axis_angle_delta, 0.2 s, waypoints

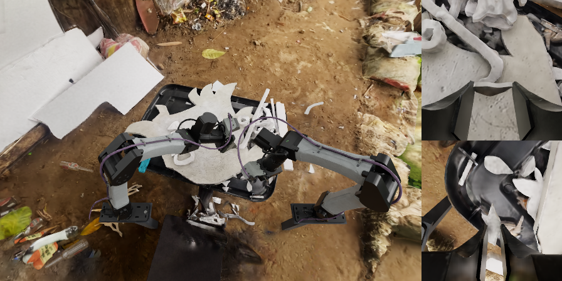R 135 -179 99, -22 30 -93, 88 48 -5, 16. L 283 -51 114, 25 -85 -46, -95 -30 4, 49. Camera -150 19 961, 46 3 -89, 1 -100 -2

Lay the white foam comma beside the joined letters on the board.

right position: -0.4 -0.5 1.2; rotation: -0.77 0.63 -0.01 0.1; gripper: 0.0
left position: -0.4 0.9 0.6; rotation: 0.77 0.64 0.00 1.7; gripper: 3.1
